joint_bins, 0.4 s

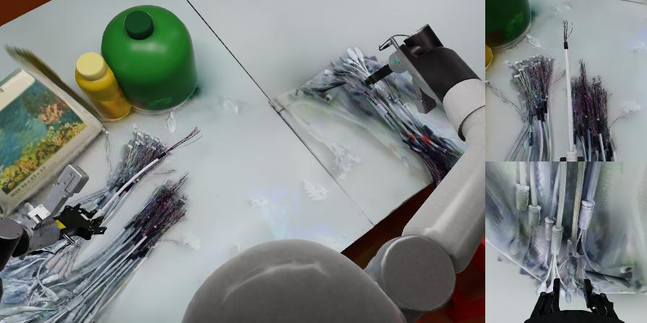R joints 94 77 -125 -51 -107 -39 -35, 395 -670 84, 30 -4 -95, 0 100 -5, 31. L joints -96 52 110 -87 -53 30 -47, 471 159 169, 12 -49 -86, -97 -25 1, 15. Camera 108 2 1091, 28 -20 -94, -59 -81 0

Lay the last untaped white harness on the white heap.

128 128 128 128 128 128 128 119 134 127 136 163 140 101 108 0
